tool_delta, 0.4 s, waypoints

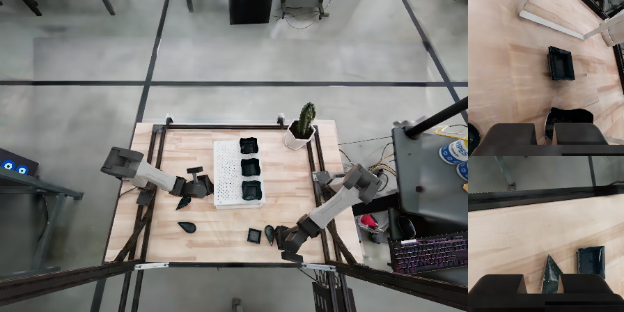R 199 1032 31, -47 85 -24, -88 -42 21, 9. L -91 1026 245, 62 63 45, 75 -64 -14, 0. Camera 1051, 0 92 39, 100 0 0

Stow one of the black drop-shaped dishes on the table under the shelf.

R500499501500500500491 L503494496503500502526
